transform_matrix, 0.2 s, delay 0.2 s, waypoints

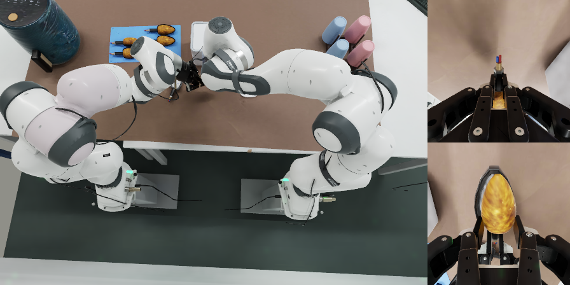R 382 6 104, -2 9 -100, -100 -9 2, 40. L 384 43 80, 5 -57 -82, 100 8 0, 14. Camera -142 -28 1145, 24 1 -97, 4 -100 0
right matrix: 0.086 -0.996 -0.024 0.382 -0.992 -0.088 0.088 0.006 -0.090 0.017 -0.996 0.104; gripper: 0.040
left matrix: -0.068 0.996 0.049 0.384 0.819 0.084 -0.568 0.043 -0.570 0.002 -0.822 0.080; gripper: 0.014

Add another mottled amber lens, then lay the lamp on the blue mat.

right matrix: 0.075 -0.997 -0.006 0.388 -0.995 -0.075 0.064 0.004 -0.064 0.001 -0.998 0.104; gripper: 0.001
left matrix: -0.070 0.997 0.044 0.384 0.819 0.083 -0.567 0.043 -0.569 -0.004 -0.822 0.079; gripper: 0.000
